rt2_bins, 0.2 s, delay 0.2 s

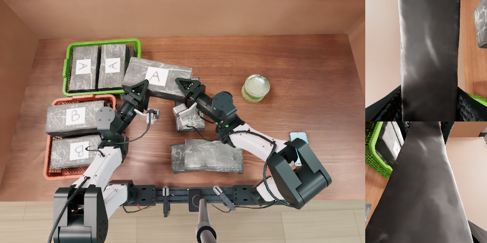R 361 51 251, 64 77 -3, 1 2 100, 48. L 355 163 249, 84 -54 -1, -1 0 -100, 50. Camera 15 26 913, 31 2 -95, 0 -100 -2

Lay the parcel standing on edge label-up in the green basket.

0 128 129 128 128 128 128 243 128 128 128 128 127 128 248
